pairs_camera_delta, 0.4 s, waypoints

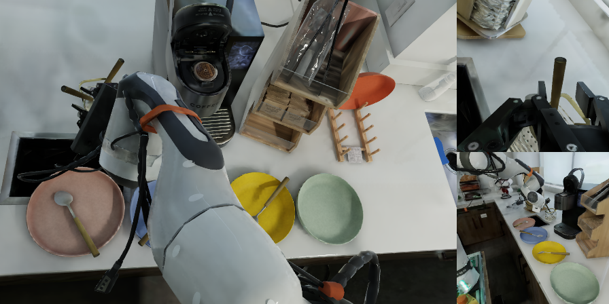R -323 -116 747, -78 -42 46, 46 -89 -2, 38. Camera 864, 25 -38 -89

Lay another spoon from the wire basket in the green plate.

position x=-34 y=-20 z=+19 rotation rx=+1.3 ry=-1.1 rz=-0.2 grip=-1
